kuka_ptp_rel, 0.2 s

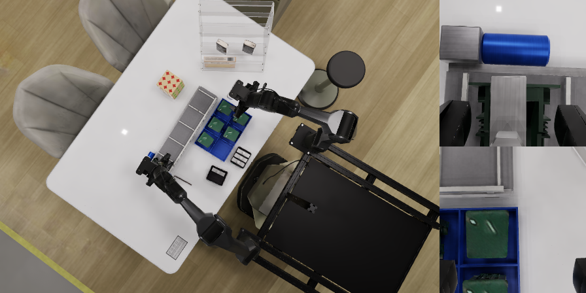R joints 12 93 -80 -8 49 18, 400 -219 189, 48 1 -88, 3 -100 1, 70. L joints -12 135 -118 8 55 -19, 548 212 86, 46 1 -89, 2 -100 -1, 50. Camera 326 31 1187, 3 -4 -100, -83 -56 0

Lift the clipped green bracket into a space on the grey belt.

R: GRIP(70.4)
L: PTP_REL {A1 -0.03, A2 0.15, A3 1.14, A4 0.09, A5 -1.32, A6 -0.14}
L: GRIP(34.9)
